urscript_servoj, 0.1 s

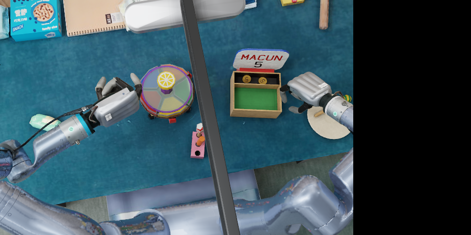R joints 44 -52 -31 -96 -88 69 17, 308 -336 124, -20 41 -89, 92 39 -2, 18, tips -9 104 114, -23 118 144, -29 85 92, -45 83 82, -60 78 70. L joints -63 -40 14 -120 105 71 75, 375 130 334, 86 -1 -51, -1 -100 1, 60, tips -1 84 127, 14 134 146, 19 66 66, 34 65 59, 50 71 53. Camera -5 43 1221, 28 -4 -96, -15 -99 0
servoj([0.7598, -0.9098, -0.5356, -1.6828, -1.5306, 1.1969, 0.2923]) # right
rq_move(207) # right
set_thumb([-0.009, 0.104, 0.114]) # right
set_index([-0.023, 0.118, 0.144]) # right
set_middle([-0.029, 0.085, 0.092]) # right
set_ring([-0.045, 0.083, 0.082]) # right
set_little([-0.060, 0.078, 0.070]) # right
servoj([-1.0923, -0.7018, 0.2448, -2.0861, 1.8405, 1.2428, 1.3135]) # left
rq_move(93) # left
set_thumb([-0.001, 0.084, 0.127]) # left
set_index([0.014, 0.134, 0.146]) # left
set_middle([0.019, 0.066, 0.066]) # left
set_ring([0.034, 0.065, 0.059]) # left
set_little([0.050, 0.071, 0.053]) # left

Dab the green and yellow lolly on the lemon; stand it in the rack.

servoj([0.6439, -0.9760, -0.5518, -1.4182, -1.5780, 1.2795, 0.3800]) # right
rq_move(190) # right
set_thumb([-0.009, 0.104, 0.113]) # right
set_index([-0.023, 0.117, 0.144]) # right
set_middle([-0.030, 0.085, 0.092]) # right
rq_move(81) # left
set_thumb([-0.001, 0.085, 0.127]) # left
